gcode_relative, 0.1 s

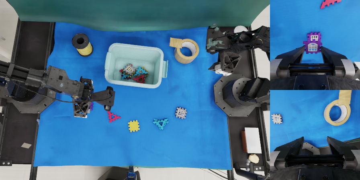R 104 -294 190, 5 21 -98, 98 -18 1, 60. L -51 215 79, -4 11 -99, -100 8 5, 44. Camera -158 20 819, 21 -2 -98, 1 -100 2

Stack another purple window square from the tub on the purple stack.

T1 G91 G1 X0.0 Y0.0 Z0.0 A0.0 B0.0 C0.0 S60.6
T2 G91 G1 X-0.6 Y0.1 Z-8.7 A0.0 B0.0 C0.0 S37.4
